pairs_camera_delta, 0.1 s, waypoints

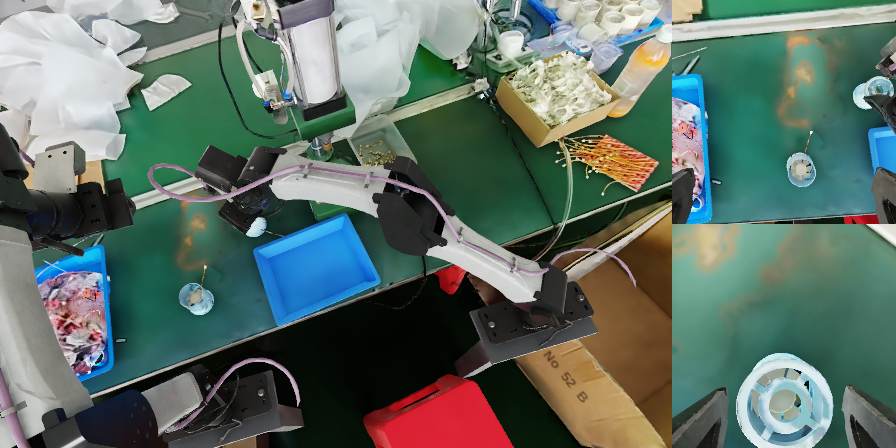R -198 -31 866, -31 18 93, 53 -78 33, 58. L -360 -13 608, -5 -2 100, 96 -26 4, 90. Camera 809, -10 -45 -89

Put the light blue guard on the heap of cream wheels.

R: position x=+1 y=+2 z=+3 rotation rx=+0.2 ry=+0.2 rz=+0.0 grip=-1 | L: position x=+0 y=+0 z=+0
